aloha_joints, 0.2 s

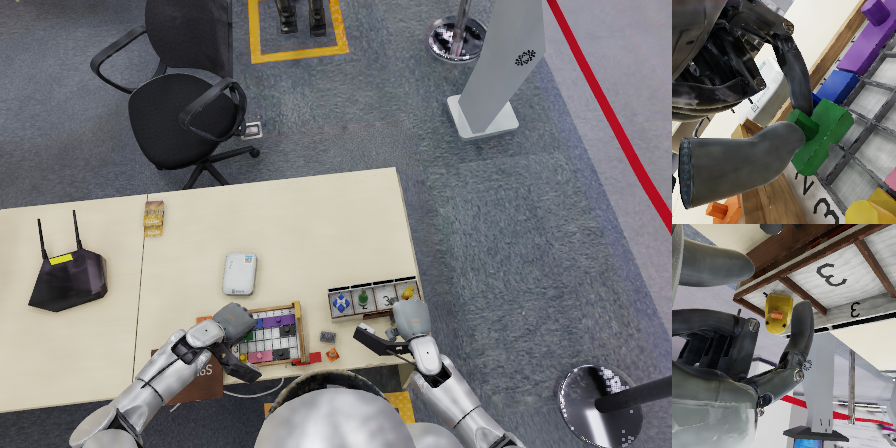R joints -6 -12 33 -83 72 -4 24, 395 -162 79, 21 8 -97, 92 33 23, 32, tips -52 145 34, -14 181 84, -19 120 31, -40 123 35, -59 115 34. L joints -31 35 -57 -78 -57 -16 -11, 379 235 39, 12 17 -98, -67 74 5, 11, tips 45 -121 80, 40 -141 116, 16 -111 61, -1 -116 67, -23 -112 66. Camera 35 -6 1305, 46 -1 -89, -6 -100 -2
[-0.545, 0.609, -1.002, -1.355, -0.991, -0.278, -0.187, 0.12, 0.045, -0.121, 0.080, 0.040, -0.141, 0.116, 0.016, -0.111, 0.061, -0.001, -0.116, 0.067, -0.023, -0.112, 0.066, -0.111, -0.208, 0.581, -1.455, 1.260, -0.076, 0.419, 0.53, -0.052, 0.145, 0.034, -0.014, 0.181, 0.084, -0.019, 0.120, 0.031, -0.040, 0.123, 0.035, -0.059, 0.115, 0.034]

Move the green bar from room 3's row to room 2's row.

[-0.536, 0.600, -1.006, -1.335, -1.010, -0.238, -0.176, 0.08, 0.045, -0.121, 0.080, 0.040, -0.141, 0.116, 0.016, -0.111, 0.061, -0.001, -0.116, 0.067, -0.023, -0.112, 0.066, -0.111, -0.208, 0.581, -1.455, 1.260, -0.076, 0.419, 0.55, -0.051, 0.146, 0.034, -0.014, 0.180, 0.084, -0.019, 0.120, 0.031, -0.040, 0.123, 0.035, -0.059, 0.115, 0.034]
